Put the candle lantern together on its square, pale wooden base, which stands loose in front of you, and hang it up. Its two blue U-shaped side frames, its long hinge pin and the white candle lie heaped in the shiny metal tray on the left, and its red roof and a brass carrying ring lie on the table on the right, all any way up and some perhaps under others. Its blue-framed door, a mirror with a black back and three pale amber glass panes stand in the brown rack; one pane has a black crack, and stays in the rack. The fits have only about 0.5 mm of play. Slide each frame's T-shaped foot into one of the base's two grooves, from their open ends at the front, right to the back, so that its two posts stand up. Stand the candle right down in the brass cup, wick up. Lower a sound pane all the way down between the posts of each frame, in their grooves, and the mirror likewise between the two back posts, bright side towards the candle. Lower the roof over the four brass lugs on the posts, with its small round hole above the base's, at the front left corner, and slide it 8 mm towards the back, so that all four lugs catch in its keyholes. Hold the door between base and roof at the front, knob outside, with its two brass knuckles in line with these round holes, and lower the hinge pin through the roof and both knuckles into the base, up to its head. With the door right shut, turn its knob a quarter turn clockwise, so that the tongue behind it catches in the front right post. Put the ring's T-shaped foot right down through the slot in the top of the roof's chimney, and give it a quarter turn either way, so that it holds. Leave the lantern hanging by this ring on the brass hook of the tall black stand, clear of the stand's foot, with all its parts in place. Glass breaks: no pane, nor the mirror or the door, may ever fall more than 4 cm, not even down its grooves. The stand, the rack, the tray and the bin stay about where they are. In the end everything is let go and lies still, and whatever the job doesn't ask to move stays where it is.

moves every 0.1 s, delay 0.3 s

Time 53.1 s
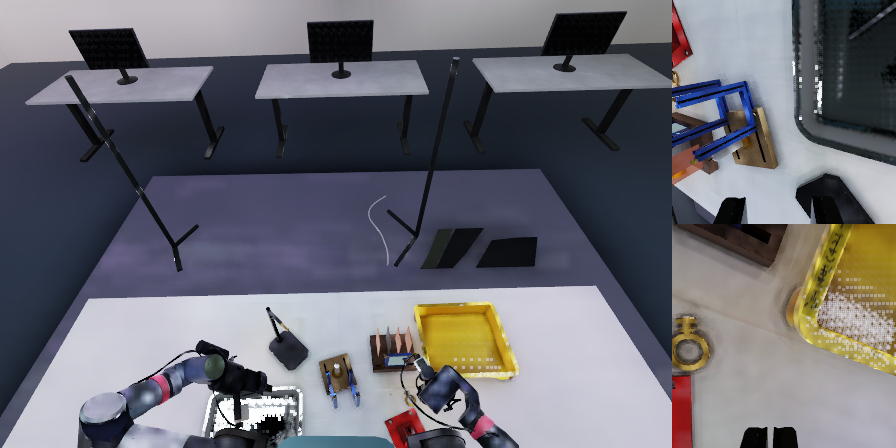C546 R578808339515595529586473544000e607744269 L438786332557582499418557501029e374694289

R460503492512461492500e505491490
R456501486511462494500e505491490
R457500480510464495500e505491490
R461498477509469496500e504492492
R467497477507475498500e503493493
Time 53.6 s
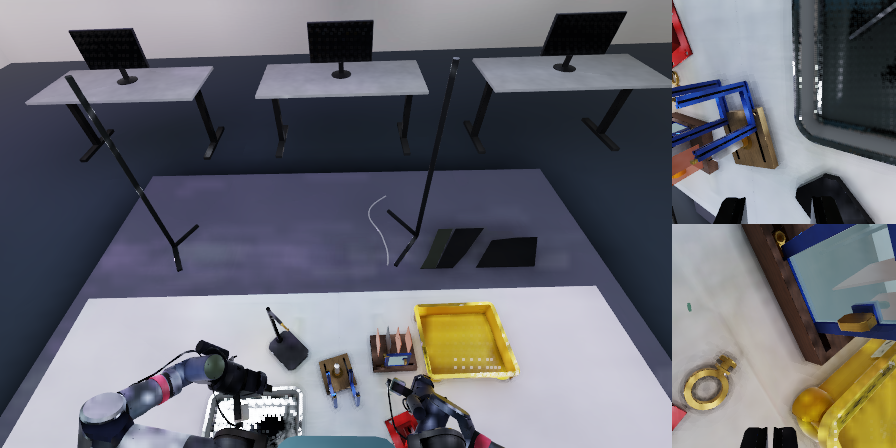C546 R561810341498582557532447578000e609740264 L438786332557582499418557501029e374694289

R474497481505481499500e502495495
R485499488503489499500e501497498
R494500495501496500500e501499500
R498499499
hold
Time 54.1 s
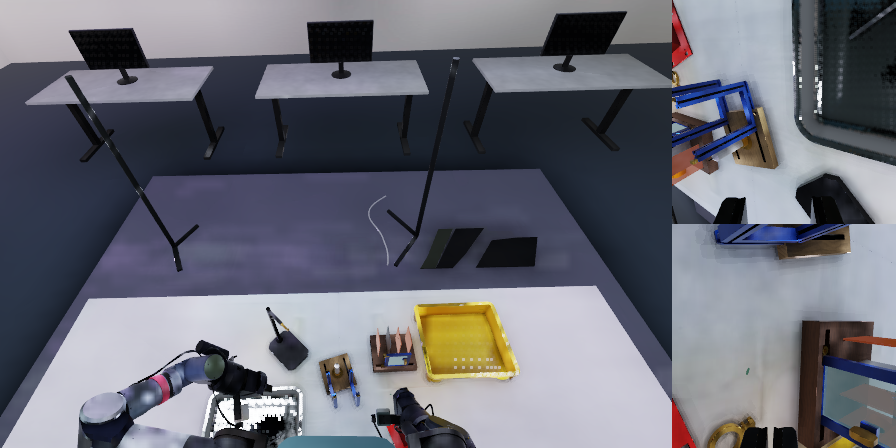C546 R544809331475575561493435576000e611737261 L438786332557582499418557501029e374694289

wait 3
R493505500502496499500e497505500
R475516499506487498500e490517503
R452529493510476497500e481529506
R436533486512468497500e475534509
R435530480512468498500e475531511
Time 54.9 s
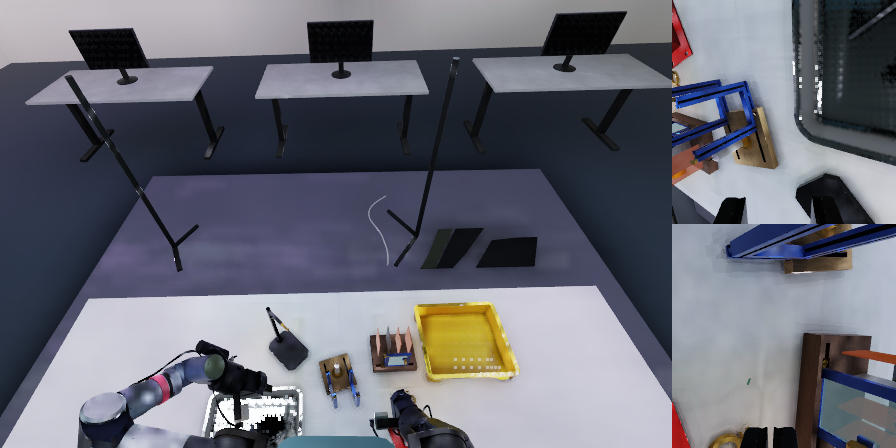C546 R540811331471573562486433573000e610739261 L438786332557582499418557501029e374694289

R454519484508478499500e482520509
R480508492503491499500e492509504
R496502499
hold
hold
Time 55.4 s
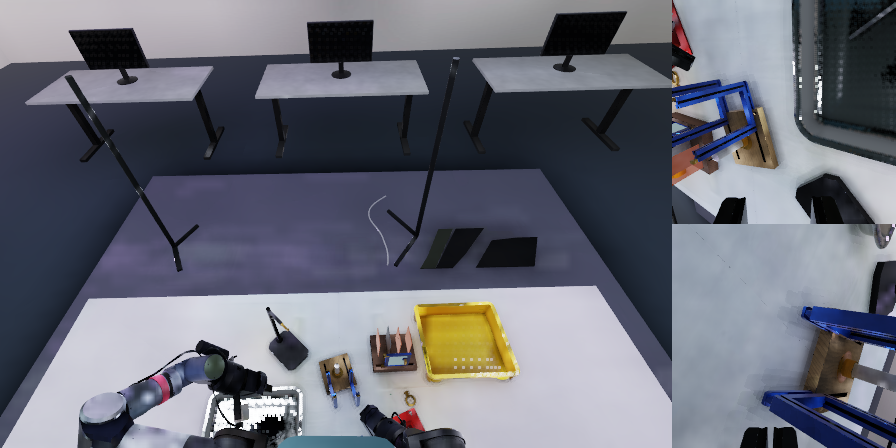C546 R515823324447565555455424547000e601751265 L438786332557582499418557501029e374694289

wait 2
R499504505
R498507510
R498507513500499501500
R498507511
R498504511
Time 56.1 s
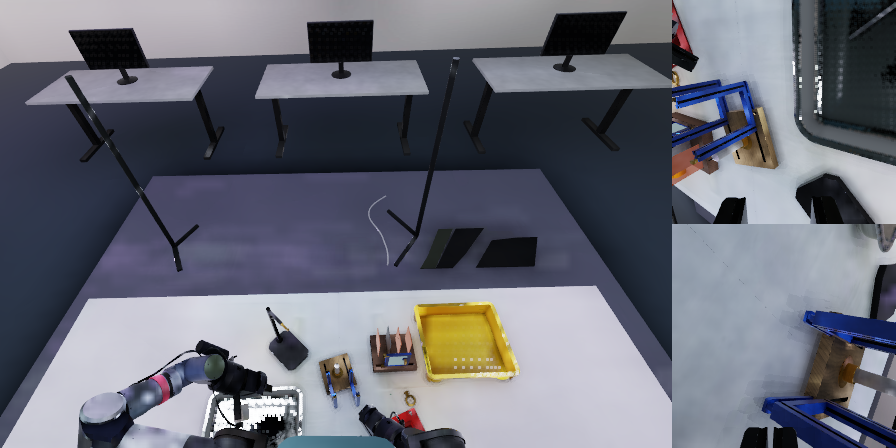C546 R514824325447565555455424546000e600752266 L438786332557582499418557501029e374694289

R496501512
R495499513
R496499513
R496500513
R496500513
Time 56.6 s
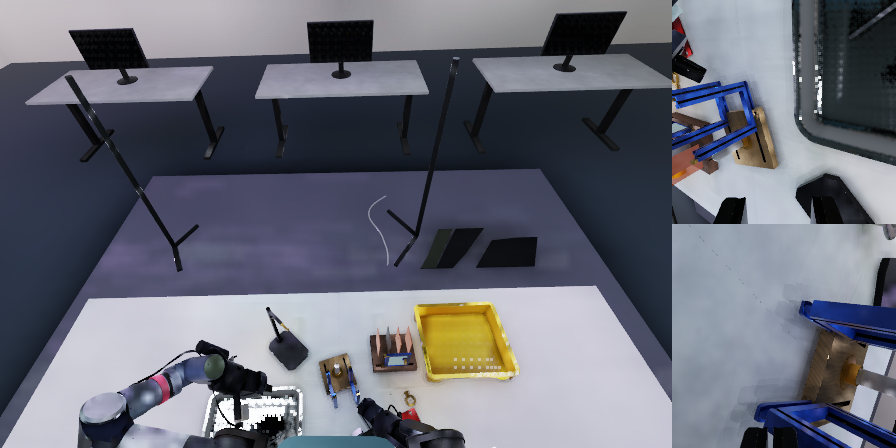C546 R513827331446564554455423546000e598754271 L438786332557582499418557501029e374694289

R495500513
R495500512
R496500512
R496500513
R496499513
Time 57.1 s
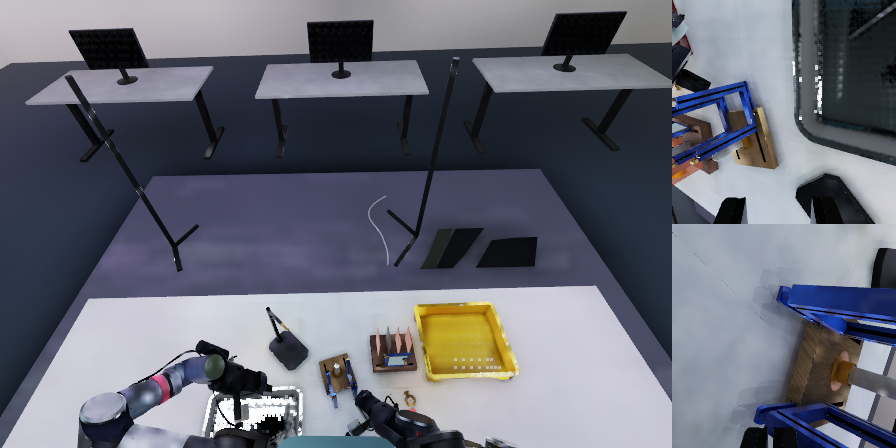C546 R511827337446564554455423546000e597755277 L438786332557582499418557501029e374694289

R496499513
R496500512
R496500512
R496500512
R496499513
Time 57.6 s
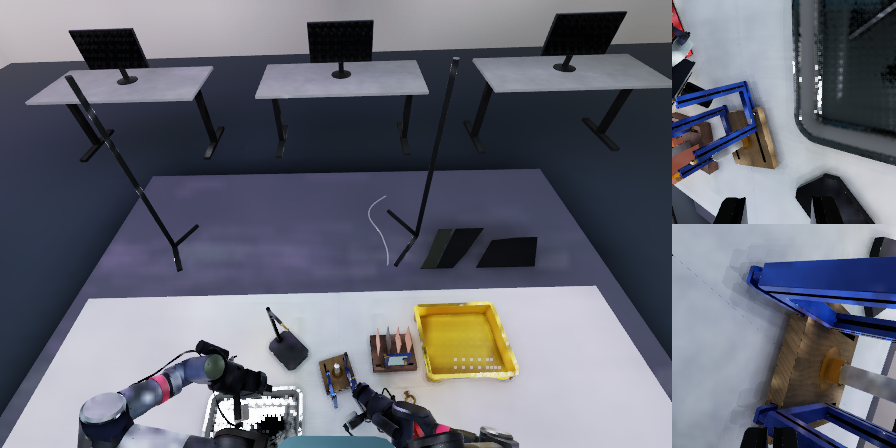C546 R509826344446564554455423546000e595755283 L438786332557582499418557501029e374694289

R495499513
R495500513
R497500507
R499499502
R501499495
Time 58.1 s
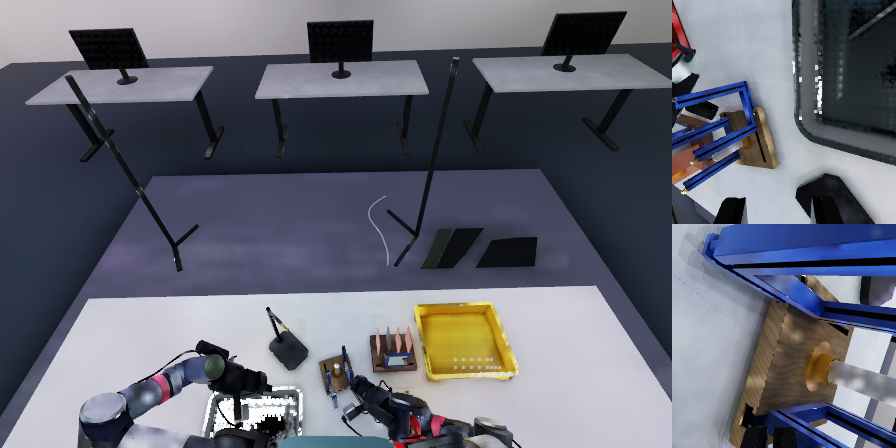C546 R508826349446564554455423546000e593755288 L438786332557582499418557501029e374694289

R503500489
R505500486
R506500487
R506499487
R506499487
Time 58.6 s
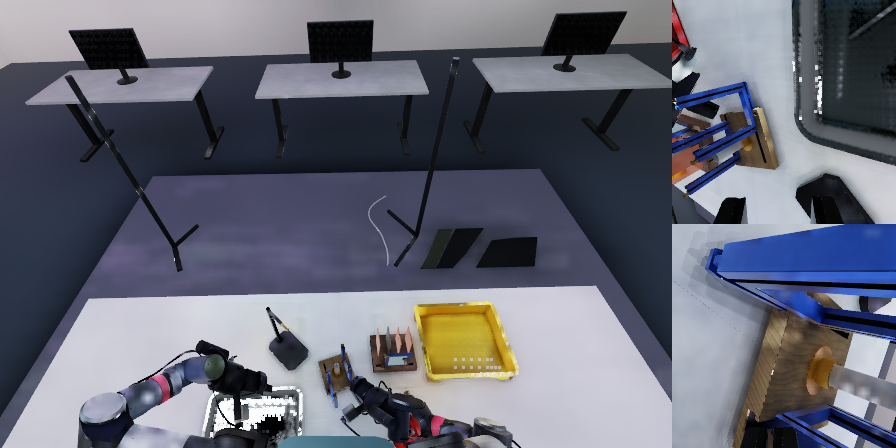C546 R507827349446564554455423546000e593755288 L438786332557582499418557501029e374694289

R506499487
R505500488
R502500488
R500499487
R499499486
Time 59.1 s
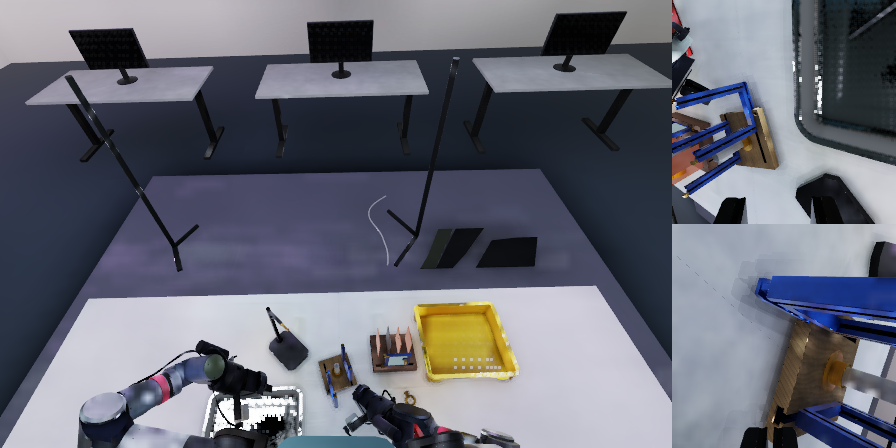C546 R509827341446564554455423546000e596755281 L438786332557582499418557501029e374694289

R499499486
R499499486
R499499486
R499499490
R493499495
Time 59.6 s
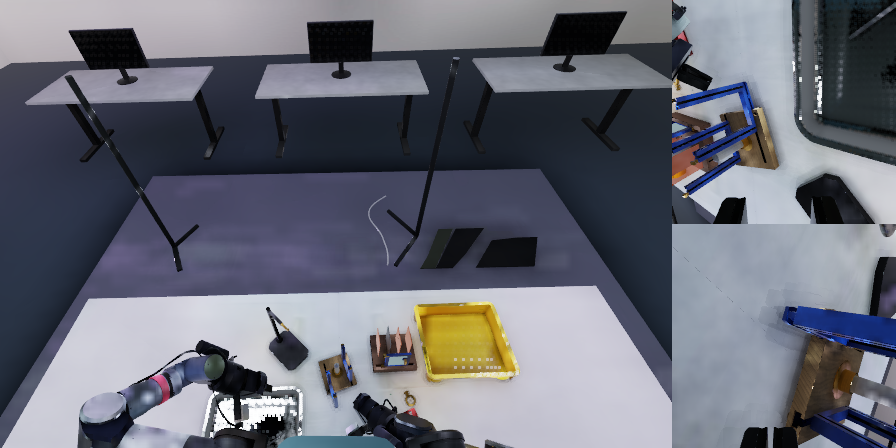C546 R510827334446564554455423546000e596755275 L438786332557582499418557501029e374694289

R488498497
R485498495
R485499495
R484499496
R485499496
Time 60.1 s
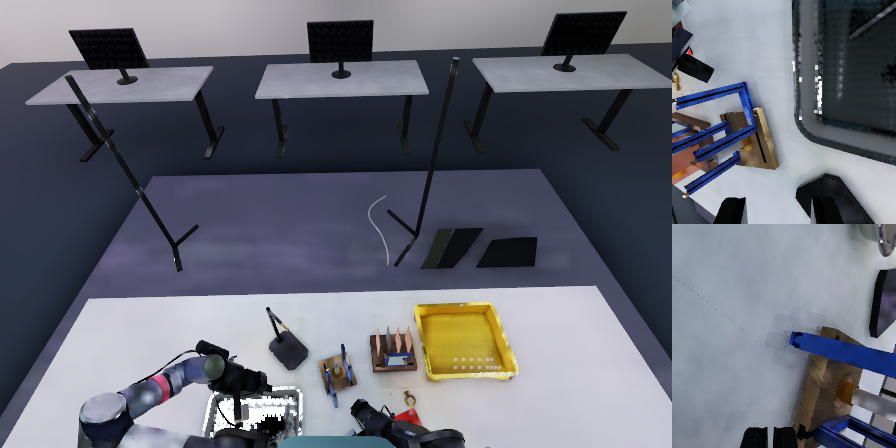C546 R507827330446565554455424546000e594757271 L438786332557582499418557501029e374694289

R486500496
R488500496
R487500498
R486500500
R485499501
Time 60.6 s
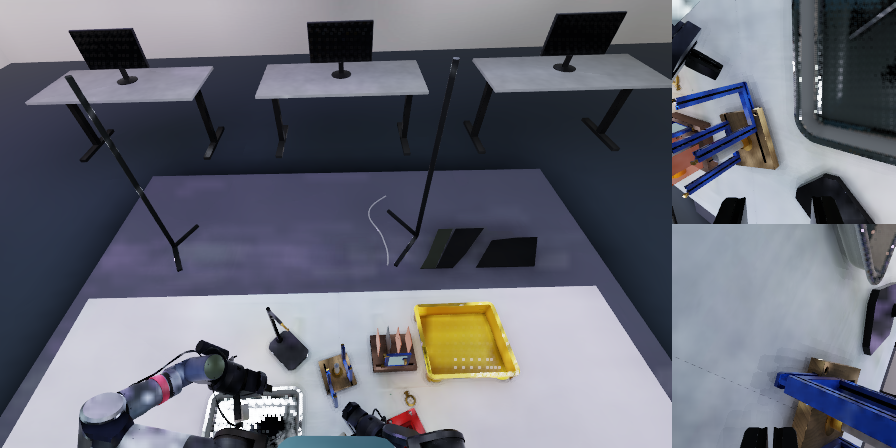C546 R499826327446564554455423546000e590760271 L438786332557582499418557501029e374694289

R488500501
R492500506
R495500510
R496500514
R496500514
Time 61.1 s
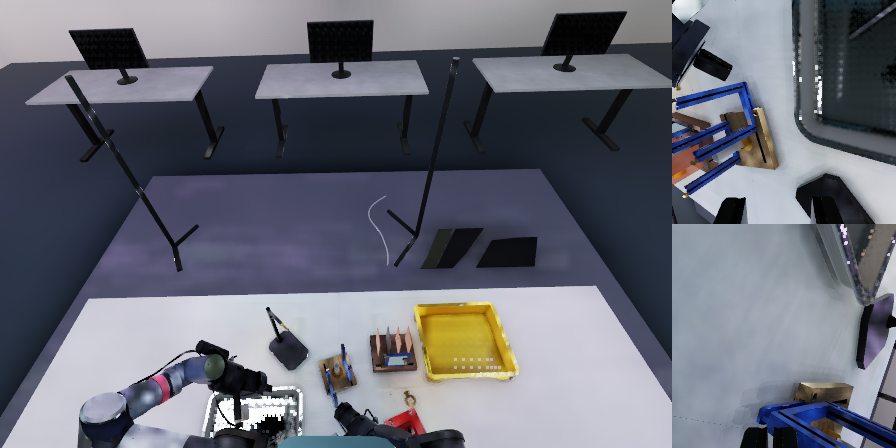C546 R493826328446564554455423546000e585763272 L438786332557582499418557501029e374694289

R496499514
R497499513
R498499509
R498500509
R498500510
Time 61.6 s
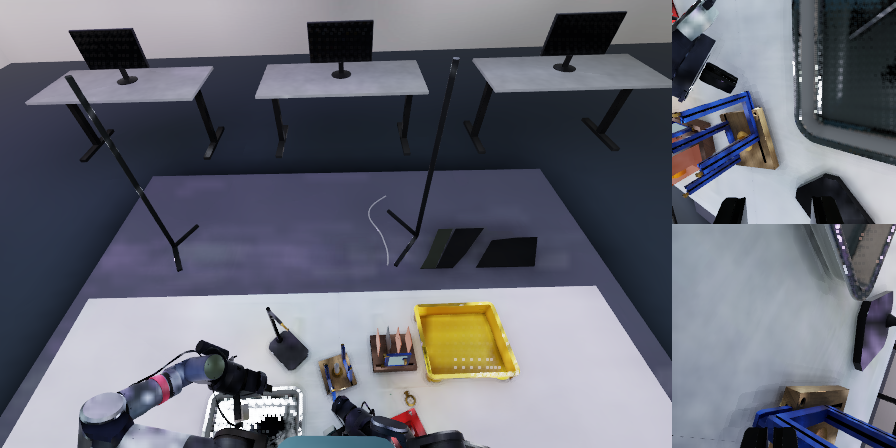C546 R491827333446564554455423546000e583764277 L438786332557582499418557501029e374694289

R498499510
R497499509
R497499508
R498499508
R499499508
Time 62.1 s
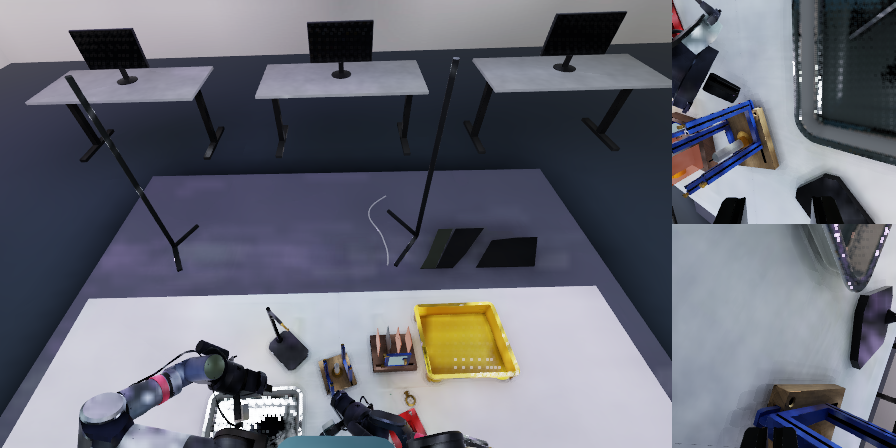C546 R490827337446564554455424546000e582764280 L438786332557582499418557501029e374694289

R499499507
R498499506
R498499506
R499499506
R499499505
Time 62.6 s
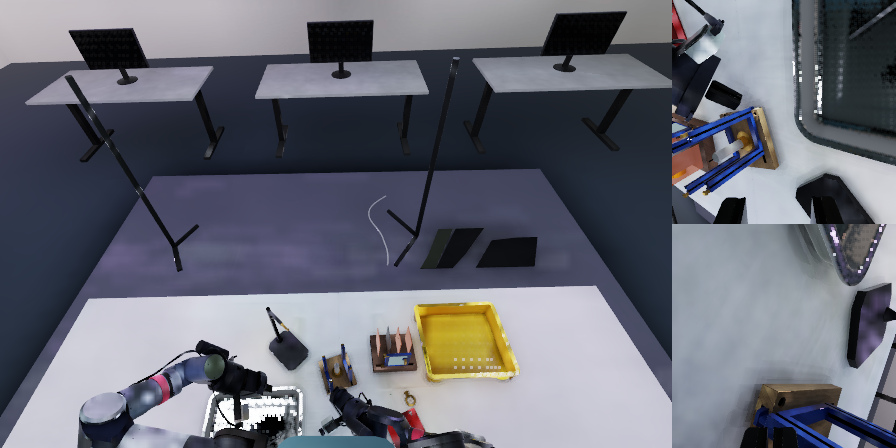C546 R489827340446564554455424546000e581764283 L438786332557582499418557501029e374694289

R499500505
R499500504
R499499504
R499499504
R499499504
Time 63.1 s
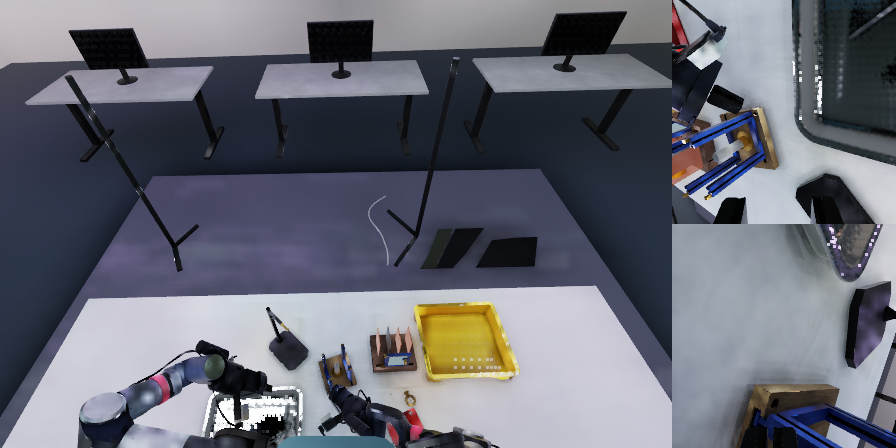C546 R489827342446564554455424546000e580764285 L438786332557582499418557501029e374694289

R499499504
R499499504
R499499504
R499500504
R499499504
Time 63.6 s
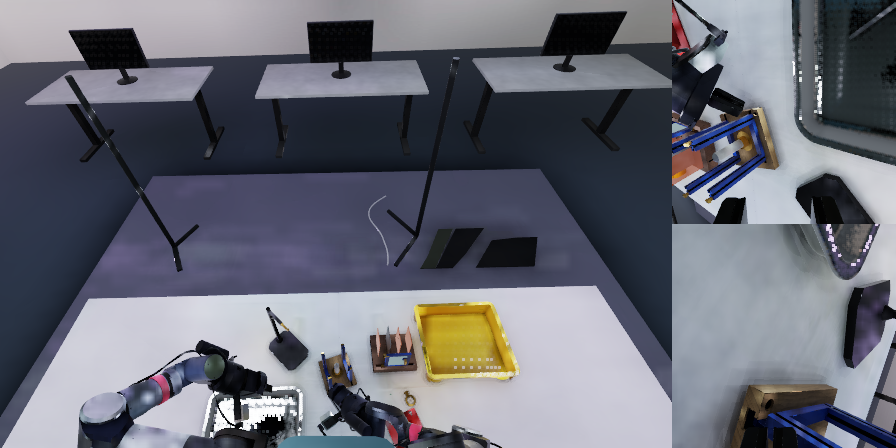C546 R488827343446564554455423546000e580764286 L438786332557582499418557501029e374694289

R500499504
R500499504
R500500504
R500499503
R500499502
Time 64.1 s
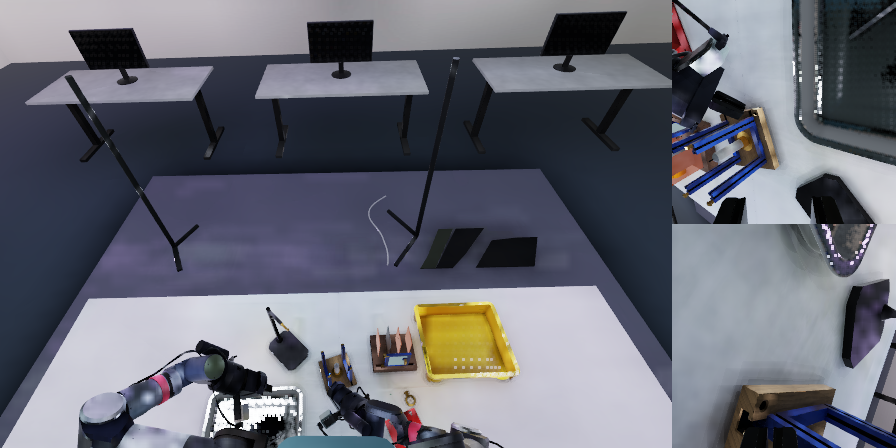C546 R488827344446564554455423546000e579764287 L438786332557582499418557501029e374694289

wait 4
R505480492
R510461482
R523457489500499500514
R533462501500499500507
R539462511501500499507
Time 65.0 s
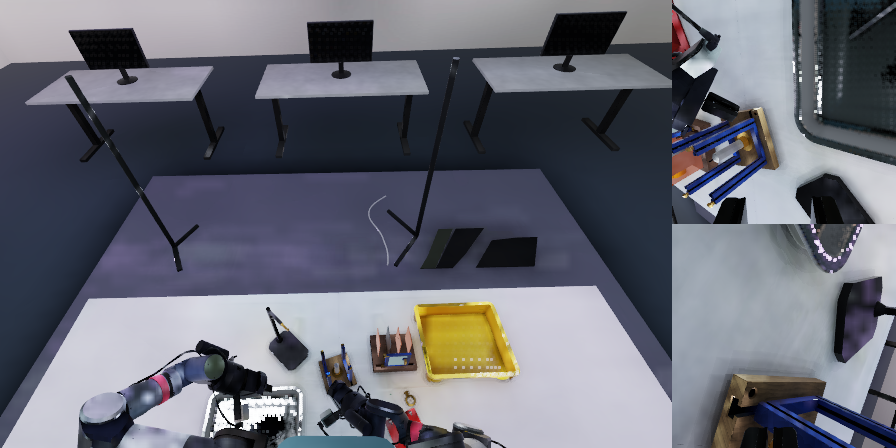C546 R488824344446564555455423546000e581763287 L438786332557582499418557501029e374694289

R537461511
R538461512500500499507
R538461512500500499505e535451511
R537460512501500500508
R538461511501500500506
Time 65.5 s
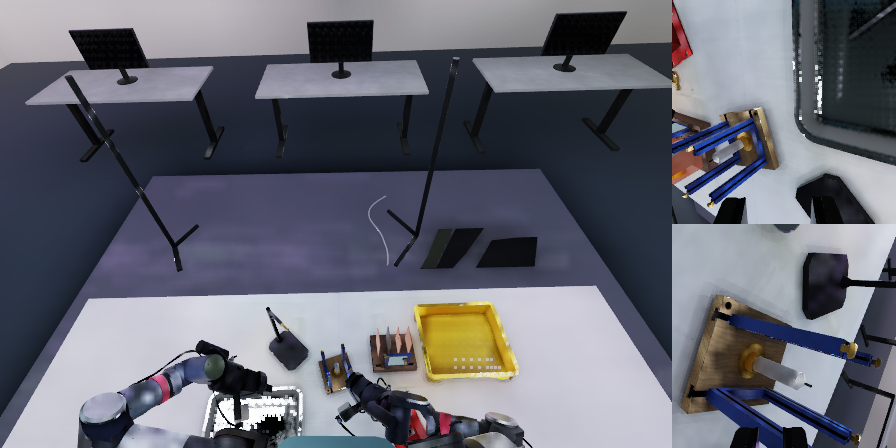C546 R506801344446564554455423546010e600747289 L438785332557582499418557501029e374694289

R538462511500500500509
R538462511500500499506
R523477507
R508493502
hold
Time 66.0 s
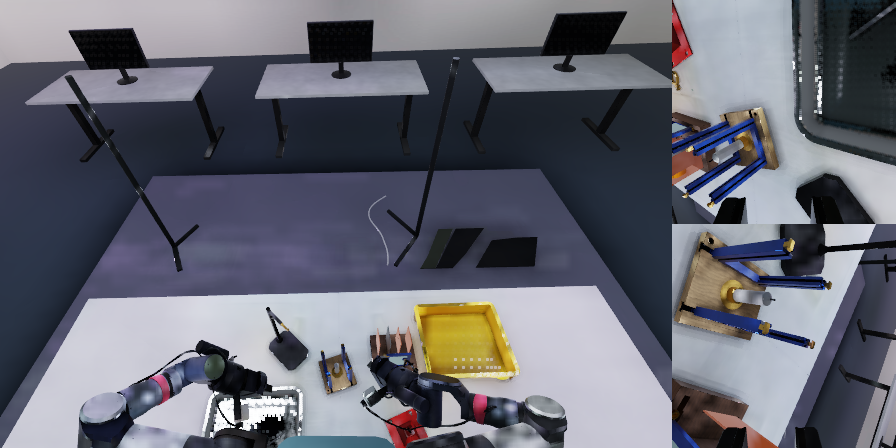C546 R525781350446564554455423546022e615721291 L438785332557582499418557501029e374694289

hold
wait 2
R501501501499501501500e500501500
R503503506498504501500e499504501
R506504515497510502500e498508504
R508505522495515504500e496511506
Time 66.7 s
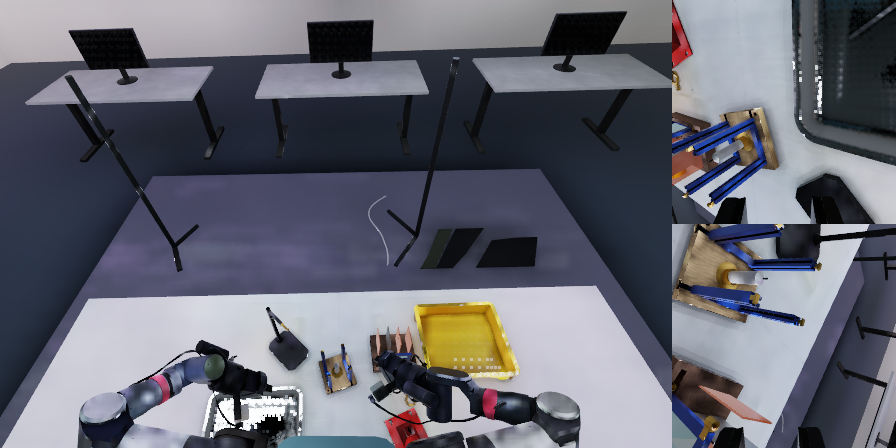C546 R529777351446564554455423546024e618712291 L438785332557582499418557501029e374694289

R510507527493518506500e495514508
R513509530491522508500e493516509
R514509534490526509500e491518512
R513510534489528510500e489520514
R512509534488530511500e487520516
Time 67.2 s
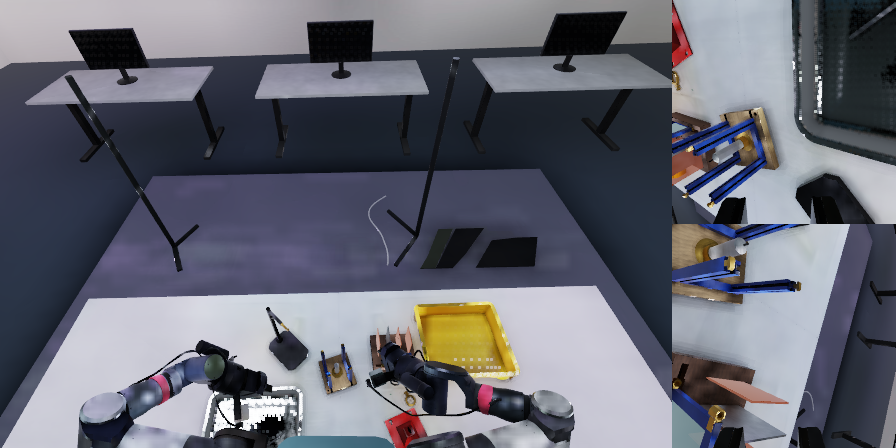C546 R533780360455566560474426562024e616717293 L438785332557582499418557501029e374694289

R512510532487532513500e485520517
R510510530488533514500e483520517
R507512525487533514500e481519518
R504512521486533514500e479518519
R501511517486533514500e477516519
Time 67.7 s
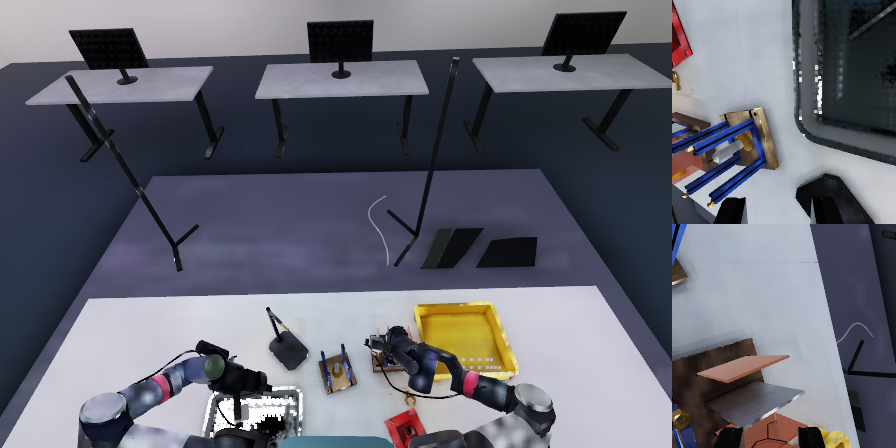C546 R541786376475573564528443577024e609726301 L438785332557582499418557501029e374694289

R497510512487532513500e477514519
R494510508487530512500e476512518
R492509504487528511500e476511517
R490508501488526510500e477509516
R488506498488524508500e478507515
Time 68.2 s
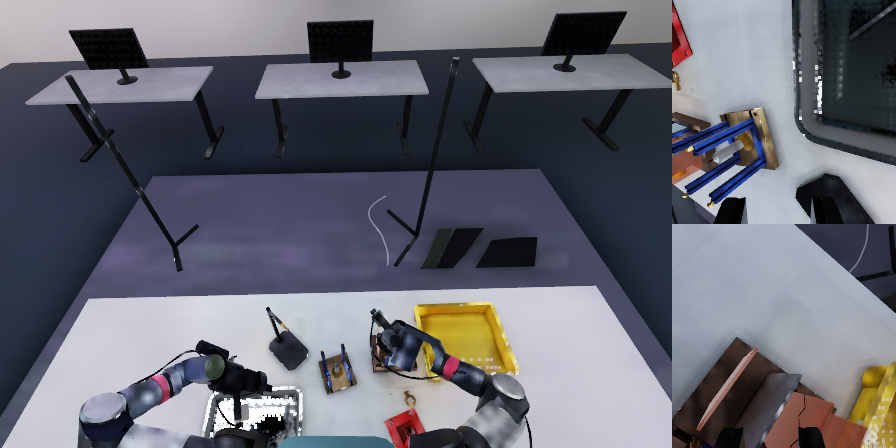C546 R542793384491584554581474553024e599734310 L438785332557582499418557501029e374694289

R489505496489521506500e479505513
R489503496491517505500e482504511
R491502496493514504500e485503508
R492501497495510503500e489502506
R495501498497506501500e493501504
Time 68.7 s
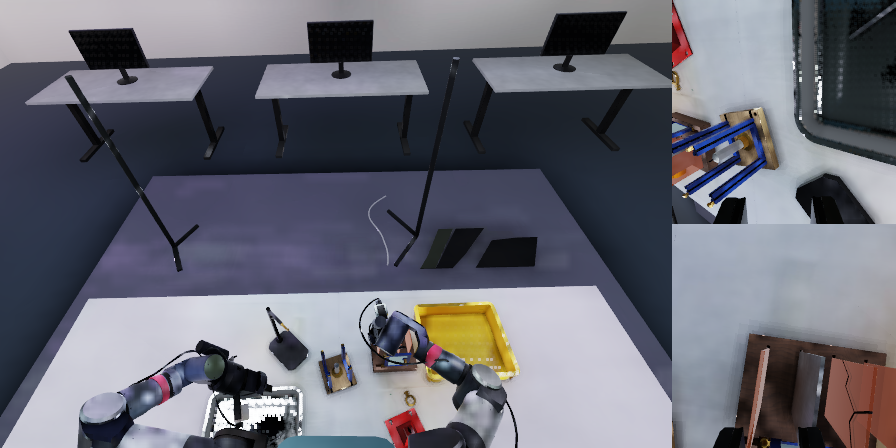C546 R538796383498593537599496515024e588738318 L438785332557582499418557501029e374694289

R498500500e496500502
hold
hold
hold
hold
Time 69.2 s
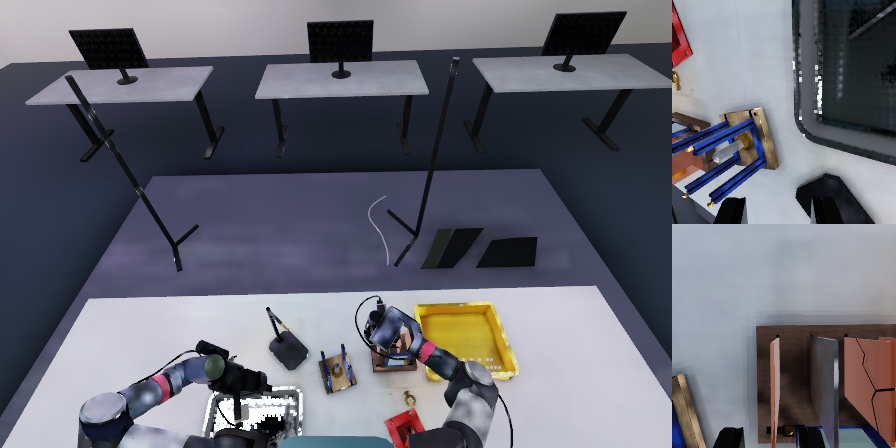C546 R535797382499595531600500503024e584739320 L438785332557582499418557501029e374694289

R500506502
R500512504
R499515504
R499515503499499500500
R500514504
R500514504
R500514504
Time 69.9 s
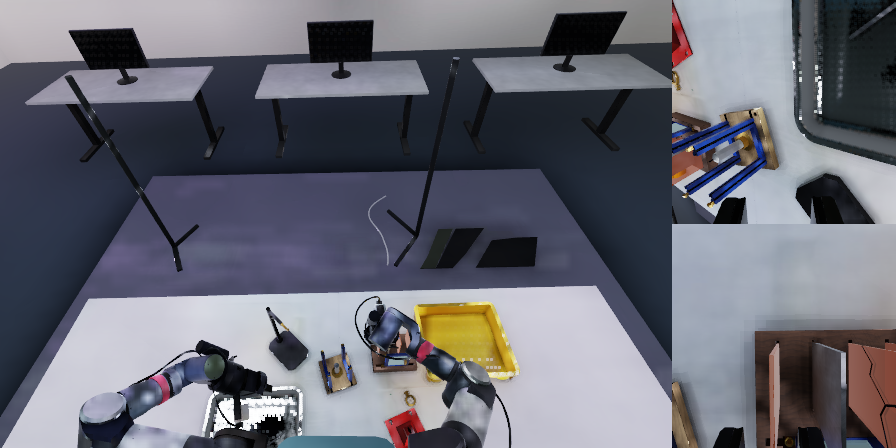C546 R535800383500595531600500502024e583740320 L438785332557582499418557501029e374694289

R500510502
R500507501
R499505501
R500505501
R500503501500499500476
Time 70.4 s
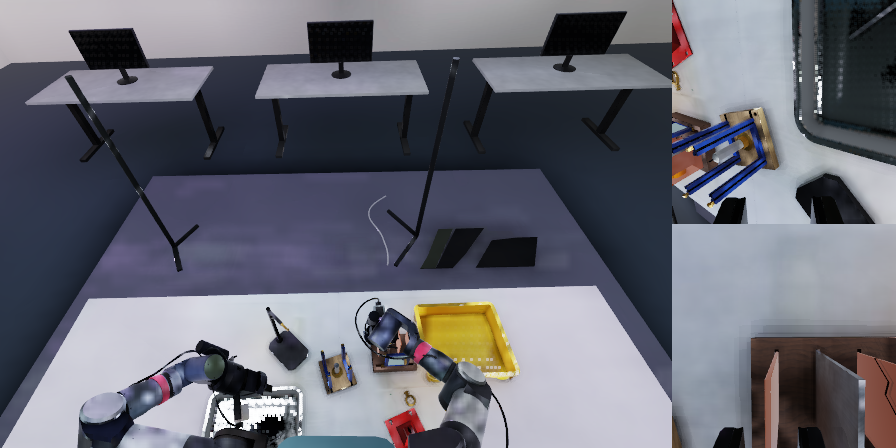C546 R535807385499595530600500503024e581742320 L438785332557582499418557501029e374694289

R500501500500499500476
R500501499500500500488
hold
hold
hold
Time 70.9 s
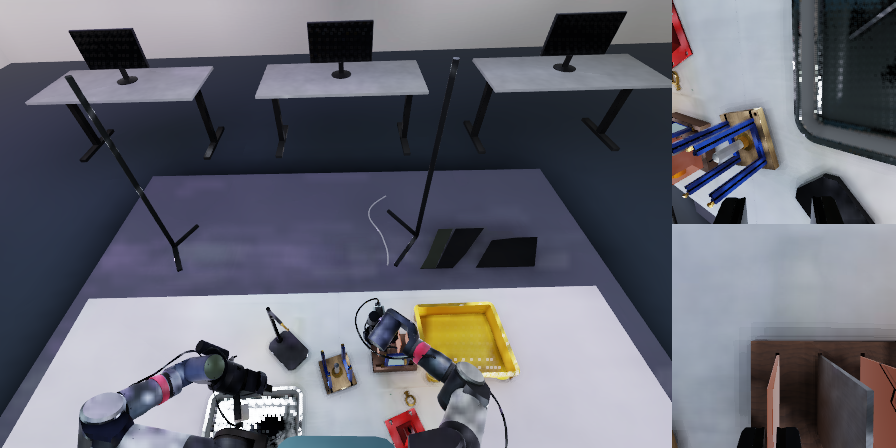C546 R535808386499595531600500504003e580742320 L438785332557582499418557501029e374694289

R500490500
R500479500
R500460502
R500448503
R500443505
R500443504
R500443503
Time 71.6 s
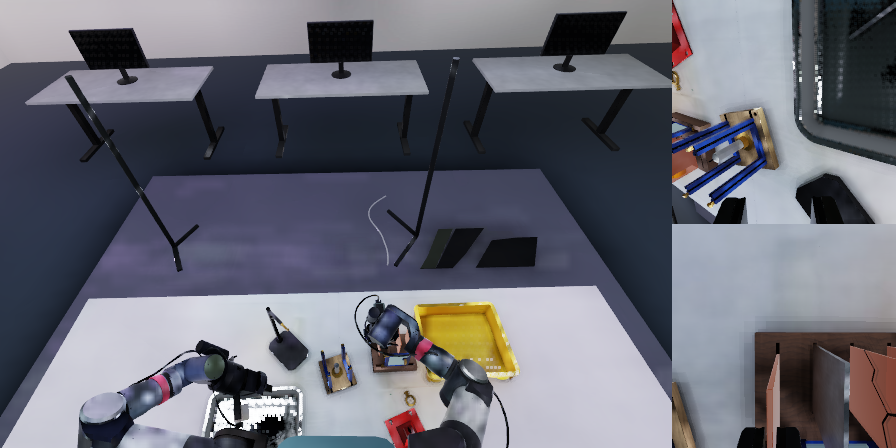C546 R535798385499596529600499504003e582739322 L438785332557582499418557501029e374694289

R499443503
R499465503e504476509
R499487503e505486504
R501499501
R500498501
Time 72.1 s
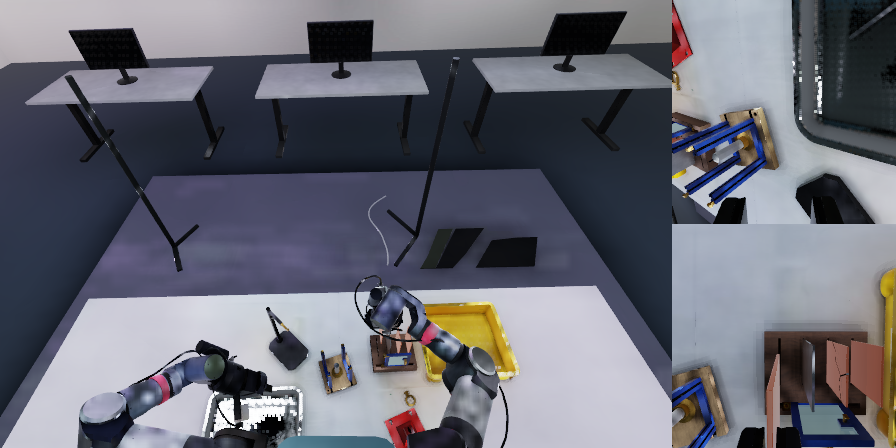C546 R535772385499595530600500504003e584728327 L438785332557582499418557501029e374694289

R500498501
R500498501
R500498501
hold
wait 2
R491499499501499501498e497499502
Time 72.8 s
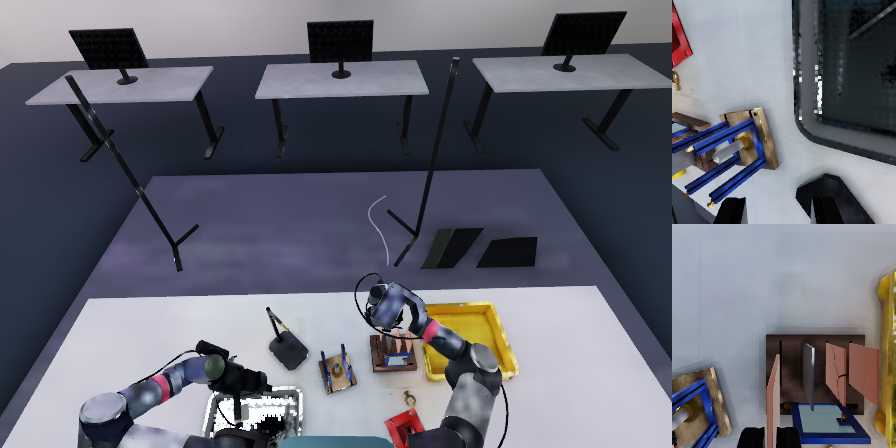C546 R535770386499595530600500504003e584725328 L438785332557582499418557501029e374694289

R468498495501496502498e488494508
R440497486501491504498e475488516
R419497475500488504498e464482521
R415498465500487502498e456475522
R422501458501487500498e454470519
R438505456501488497498e455469514
R457509460501491495498e459470509
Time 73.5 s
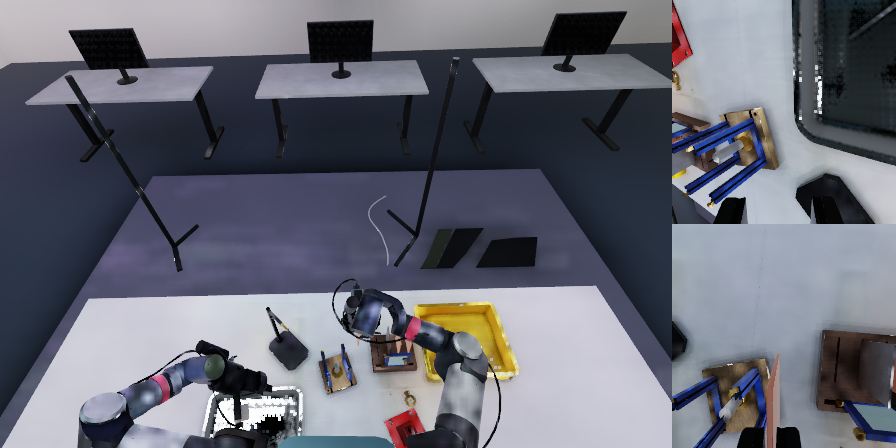C546 R509769379490595531599505515003e574719334 L438785332557582499418557501029e374694289

R473509470501494495498e468475505
R487506483501496496498e480484502
R496502494e492494501
hold
hold
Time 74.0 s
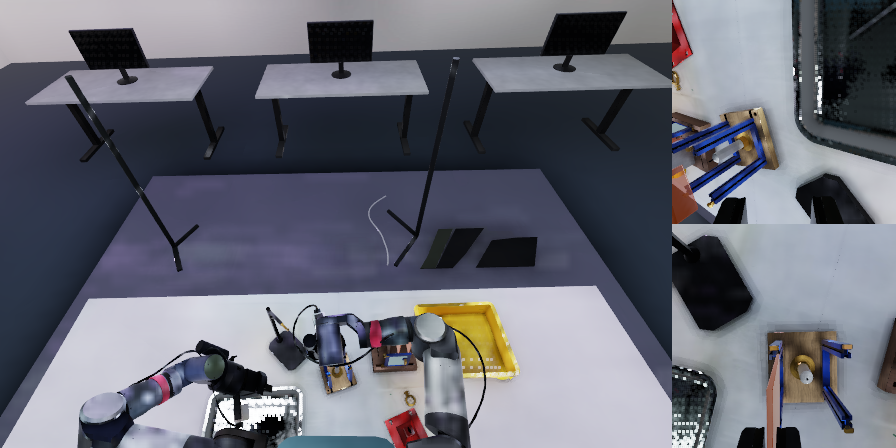C546 R484772361490595530596501529003e555706340 L438785332557582499418557501029e374694289

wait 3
R499503499
R500504499
R500504500
R500503500499500500498
R500503500
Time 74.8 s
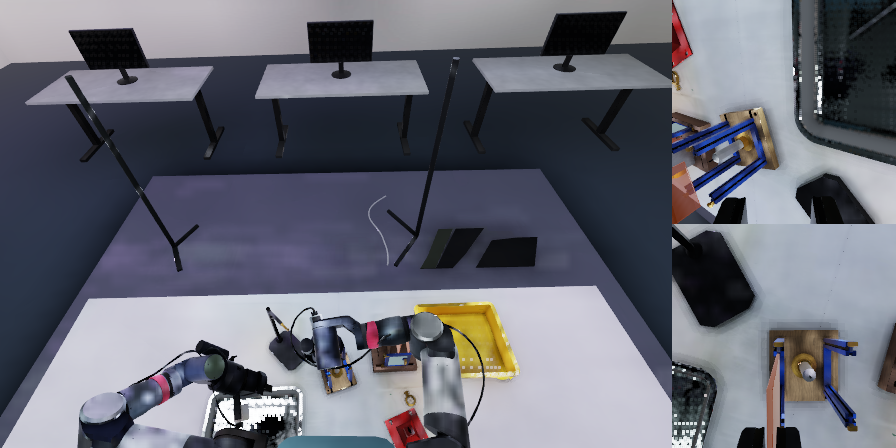C546 R484773360491595530595500530003e554705340 L438785332557582499418557501029e374694289

R500503501
R500503501
R500503501
R500503501
R500503500
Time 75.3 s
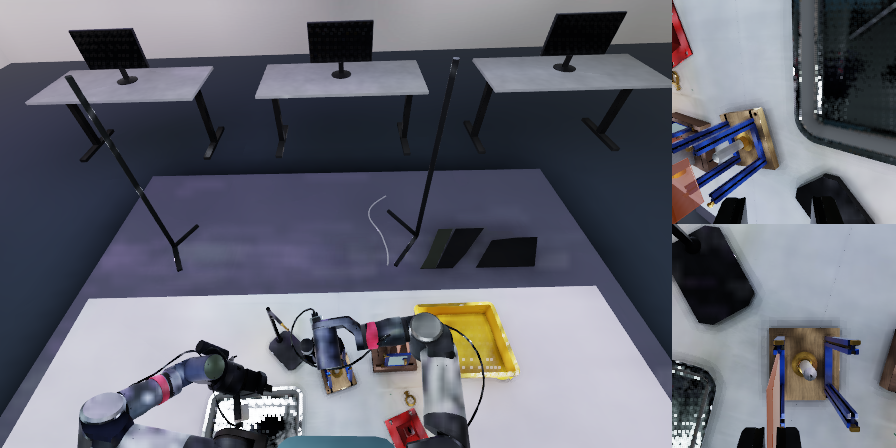C546 R484774360491595529595500530003e554706340 L438785332557582499418557501029e374694289

R500503500
R499503501
R499503501
R500503501
R500502500
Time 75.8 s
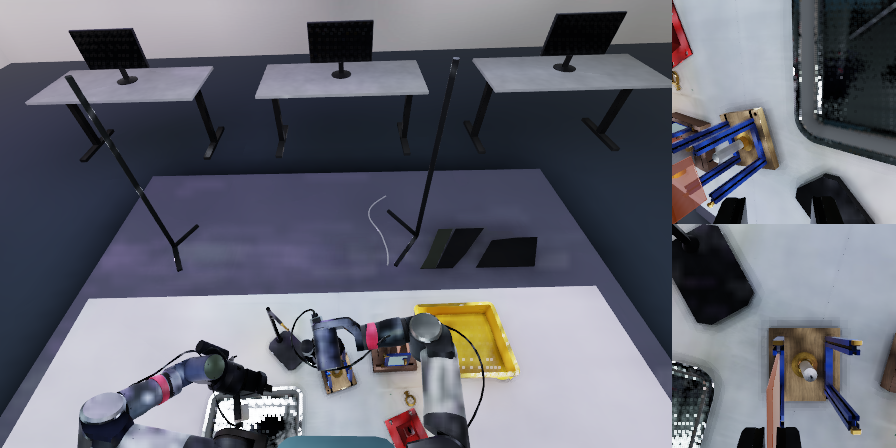C546 R484776360491595529595500531003e553706340 L438785332557582499418557501029e374694289

R500501501
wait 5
R501502500
R501504500
R501506499
R500507499
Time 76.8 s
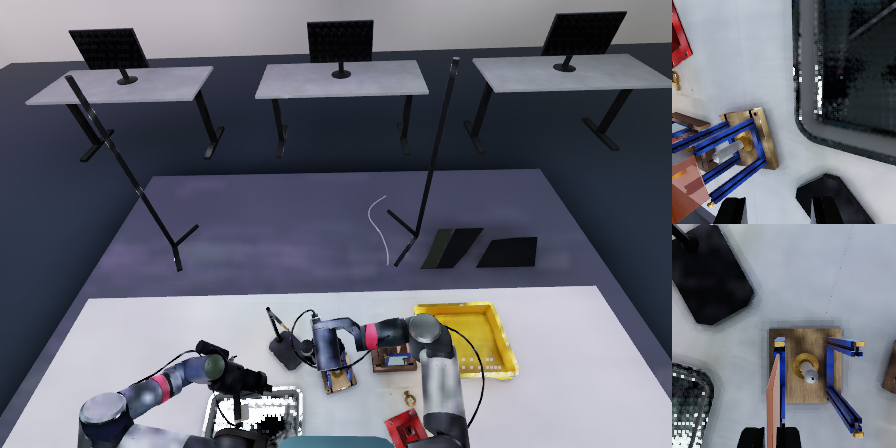C546 R484777360491595529595500530003e553707340 L438785332557582499418557501029e374694289

R500508499
R500509500
R500510500
R500510500
R500510500
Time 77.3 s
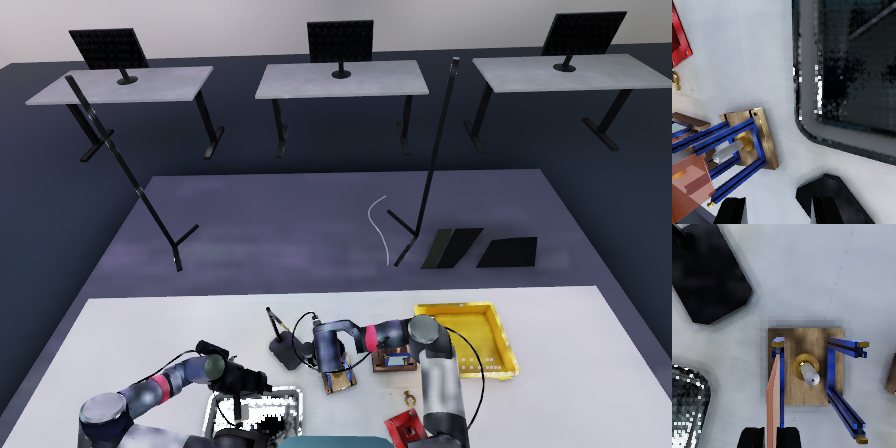C546 R484780360491595529595500531003e553709340 L438785332557582499418557501029e374694289

R500510500
R500510500
R500509500499500499498
R500509500
R500509500
